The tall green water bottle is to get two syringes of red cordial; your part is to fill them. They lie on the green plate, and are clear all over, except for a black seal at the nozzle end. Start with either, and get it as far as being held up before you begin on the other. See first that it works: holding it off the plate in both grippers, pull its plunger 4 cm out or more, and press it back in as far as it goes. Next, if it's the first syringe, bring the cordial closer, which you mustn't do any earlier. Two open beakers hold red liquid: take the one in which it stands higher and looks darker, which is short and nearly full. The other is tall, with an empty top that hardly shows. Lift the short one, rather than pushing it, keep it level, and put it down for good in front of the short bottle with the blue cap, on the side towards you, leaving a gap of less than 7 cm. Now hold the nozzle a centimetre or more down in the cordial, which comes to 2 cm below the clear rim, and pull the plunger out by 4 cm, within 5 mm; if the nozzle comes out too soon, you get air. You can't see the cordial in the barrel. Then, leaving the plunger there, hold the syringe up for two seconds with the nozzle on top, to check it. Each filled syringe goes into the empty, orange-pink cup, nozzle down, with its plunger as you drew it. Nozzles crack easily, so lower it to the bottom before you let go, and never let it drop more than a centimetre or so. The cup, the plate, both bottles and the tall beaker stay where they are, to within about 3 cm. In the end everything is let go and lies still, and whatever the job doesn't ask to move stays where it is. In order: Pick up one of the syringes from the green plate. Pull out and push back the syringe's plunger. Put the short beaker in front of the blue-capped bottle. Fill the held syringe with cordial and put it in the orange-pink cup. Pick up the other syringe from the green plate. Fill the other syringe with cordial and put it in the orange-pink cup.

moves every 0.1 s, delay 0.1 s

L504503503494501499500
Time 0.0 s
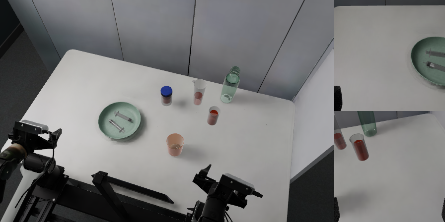C559 R545715324535550579588511454094 L393717367521553582597496478094

L508506506488502498500
L515511511478501496493
L520512515471500495493
L525513518467497496492
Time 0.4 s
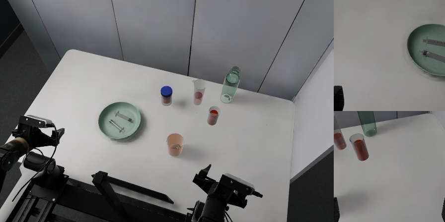C559 R545715324535550579588511454094 L396721370522566572597492477089

L528514520465494497495
L530517524466489499491
L535519525467485499493
L539521528469480500490
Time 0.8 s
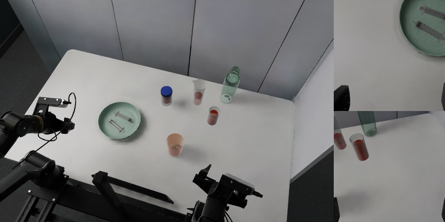C559 R545715324535550579588511454094 L404727376518589541598484490078

L541522532472476501493
L545524536476471502488
L548527537479468502491
L551529539484466502488
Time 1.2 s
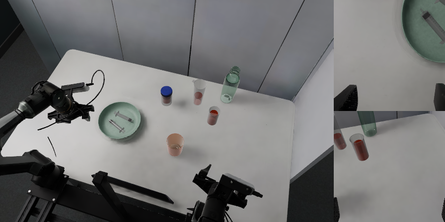C559 R545715324535550579588511454094 L418737387505599509596493526062

L552530539487464501491
L553531540491462500487
L553531539493461500491
L548528535495464499490
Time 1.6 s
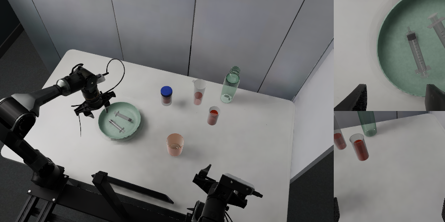C559 R545715324535550579588511454094 L432746399500600499581501558047

L543525531497468499494
L533519523498475499494
L527514518499480499500
L519509511499487498500
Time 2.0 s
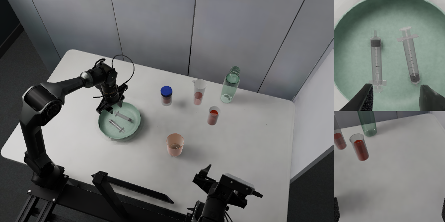C559 R545715324535550579588511454094 L445755410500600496555503583037

L514506507499491498500
L509503503500495499500
L507501501500497499500
L506500500
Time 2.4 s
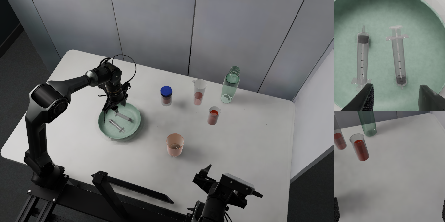C559 R545715324535550579588511454094 L447757411500600496550503587037

L505500500
L505500500
L505500500
L505500500
L505500500
L504500500
L503500500
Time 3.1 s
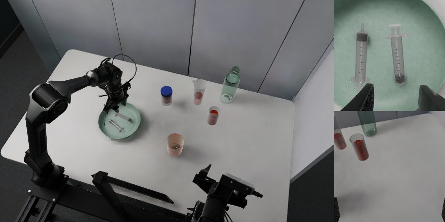C559 R545715324535550579588511454094 L448757411501600496549503587037

hold
hold
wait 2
L499509502499499498500
L497517504498499496500
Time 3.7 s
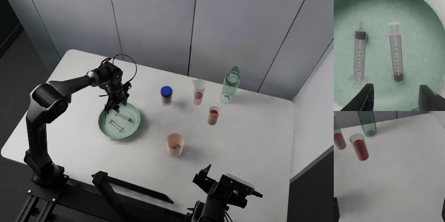C559 R545715324535550579588511454094 L449757411501600496549503587037

L494531506496498493500
L490542506494498491500
L490544505494499492500
L492541504496499494500
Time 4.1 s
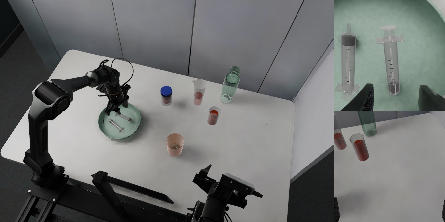C559 R545715324535550579588511454094 L448768414511599491546503589037

L494530501498500497500
L495522499
L496515498
L496512498
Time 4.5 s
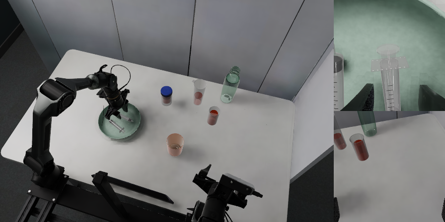C559 R545715324535550579588511454094 L447776414514598490546502589037

L495509498
L495507497
L495505497
L495504497
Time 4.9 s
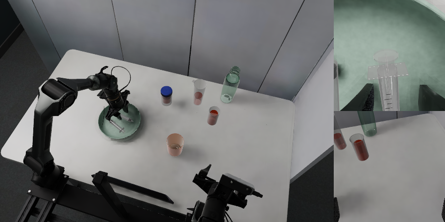C559 R545715324535550579588511454094 L448778415515598491546502589037

L495504497
L495503497
L495503497
L495503497
L495503497
L495503497
L496502497
L497502498
hold
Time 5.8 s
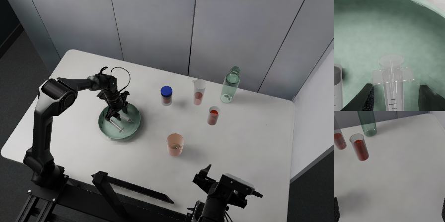C559 R545715324535550579588511454094 L447779414514598490546503589037

hold
hold
L498500500500500500462
L497500501500500500462
L498500501500500500478
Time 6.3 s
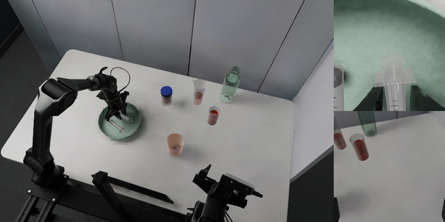C559 R545715324535550579588511454094 L446779414514598489546503589015

L499499501500500500485
L499499500500500500485
L499499500500500500485
R498500503501496499500 L499490500501500503490
R495500506502492499500 L499480501502500505490
R491501512503486498500 L500465502508504508490
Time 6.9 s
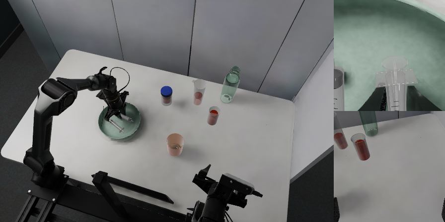C559 R544715324533550580589511457094 L446779414513599489546503589015

R489502516505483497500 L502451503513508510490
R485502520505480496494 L506454503519517508490
R483501523505478496494 L508463503523523505490
R478501527503477495493 L508474502524528502490
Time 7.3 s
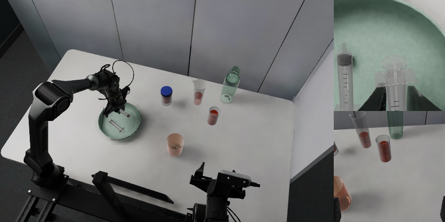C559 R539715329516546588597511477090 L446767414504600502555496583015

R475503532501477495495 L509481502524530500490
R472504536499479493493 L510483503523531499490
R469504539499481493495 L512482504523532498490
R469504540499484492493 L513481504523533498490
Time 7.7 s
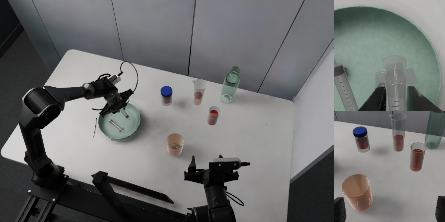C559 R531716339494545589600506504081 L448762414508597523578479559015

R468504540499485491494 L514480503524533498490
R467504540499486491492 L515479502524533498490
R466504540500488492495 L516478501524533498490
R466502540501489494493 L517477501524534497490
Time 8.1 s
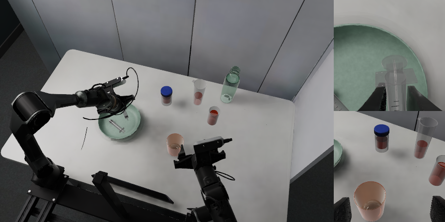C559 R520718352484549585598497520071 L451758414521589540592468522015

R466498541503490496495 L518477501523534497490
R465497541504490498492 L519477500524534496490
R465498541504490500494 L518476500524533496490
R464499541504489501493 L517475499524532495490
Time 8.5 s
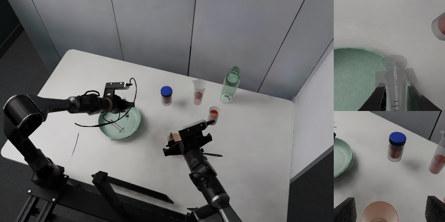C559 R509720367476550583594493532061 L456754414543576548590465474015

R464499541504488502495 L518474498524532495490
R465499541504489504493 L518474497524533494490
R465499541504489505495 L519473496524533494490
R465498541504488507492 L519474495524533492490
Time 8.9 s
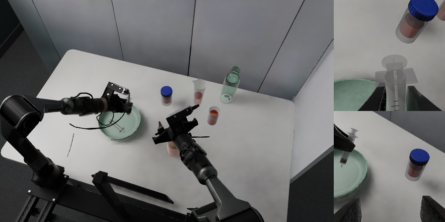C559 R498722379465548581590494542053 L460748414561564547576470442015

R465499540504487508494 L519475494524533492490
R465500539503486509493 L518478493522532491490
R465500539503485509495 L517479492522532491490
R469500535503486509494 L516479493520529490490
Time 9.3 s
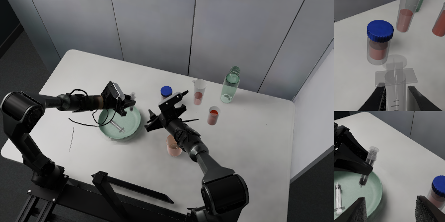C559 R485723394448541575583501556042 L465742412583546532544483412015

R472500531503488509500 L515479494518526490490
R479500523502490507500 L512482495514520491490
R484499519502492506500 L510485496511516492490
R490499513501495504500 L507488497508511494490
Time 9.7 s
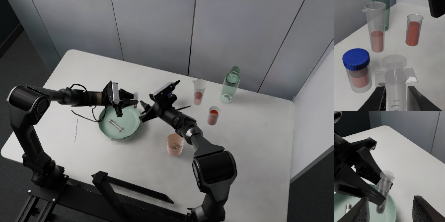C559 R478724402436535569575506566039 L469738411593533517520494402015

R493499509501496502500 L505491498506508496490
R497499505 L504493499504505498490
R499499503 L503494500503503498490
R500499502 L503494501502502499490
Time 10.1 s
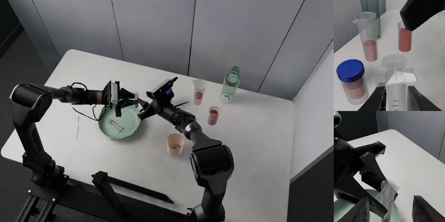C559 R476724404434534567573507568039 L470737410594530513515497401015

R500499503 L503494501502502499490
R500499503 L503494501
R500499502 L502494501
L502495500
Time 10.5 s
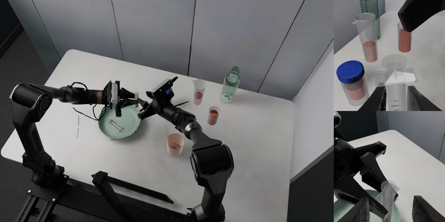C559 R476724404434533567573507568039 L470737410594530513514498401015

L502495500
L502495501
L502495501
L502495500
L503495500
L503495500
L503495500
L502495500
L502495500
L502495500
L502495500
L502495500
L502495500
L502496500
L502496500
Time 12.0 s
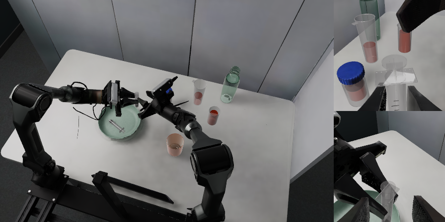C559 R476724405433533567572507569039 L470736410595530513514499401015

L501498500
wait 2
R497501503
R494501505
R490502509
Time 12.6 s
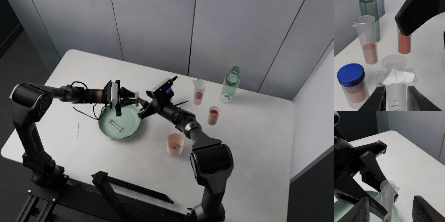C559 R476724405433533567572507569039 L470736410595529512513499401015

R487503512
R486504513
R487505512
R490504510
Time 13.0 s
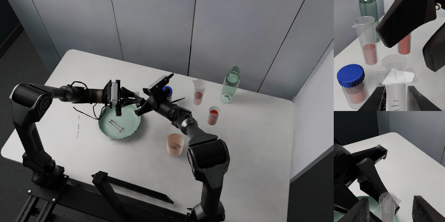C559 R472725409433533567572508569039 L470735410595529512513499401015

R492503508
R495502505
R497502503
R498502502
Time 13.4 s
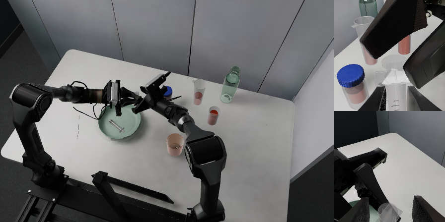C559 R469726411433533567572508569039 L470735410595529512513499401015

R499501501
hold
hold
R498500500500501500461
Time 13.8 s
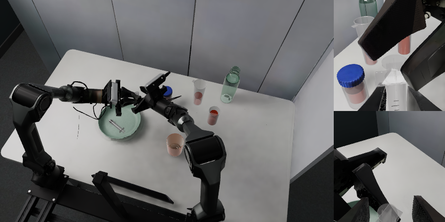C559 R469726412433533567572508569039 L470735410595529512513499401015

R498500499500501500461
R498500499500501500477
R500501500500501500484
R500501500500501500484
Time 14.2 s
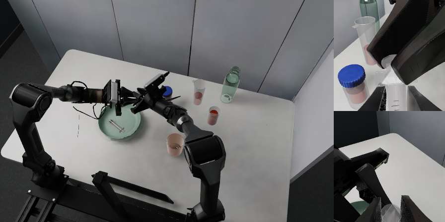C559 R468726412433532567572507569017 L470735411595529512513499401015

R501501500499501500484
R501495500 L500502500
R501488500 L499504500
R502480500 L499506500
